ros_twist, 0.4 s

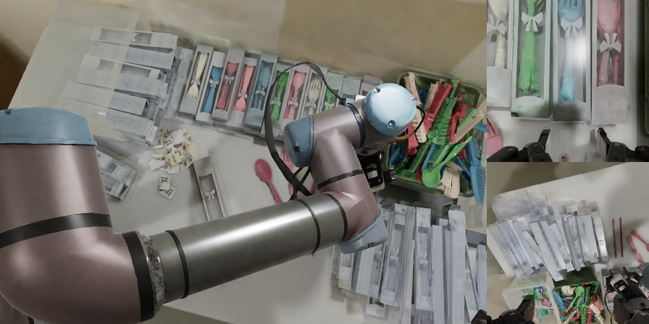R 371 -373 401, 44 1 -90, 4 100 3, 87. L 610 -162 44, 0 0 -100, 21 -98 0, 55. Camera 310 -59 856, 24 11 -96, 42 -91 0

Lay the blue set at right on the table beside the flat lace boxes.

right_twist: {linear: {x: 0.000, y: 0.000, z: 0.000}, angular: {x: 0.00, y: 0.00, z: 0.00}}
right_gripper: {position: 0.087}
left_twist: {linear: {x: 0.038, y: 0.008, z: 0.000}, angular: {x: 0.00, y: 0.00, z: 0.00}}
left_gripper: {position: 0.055}
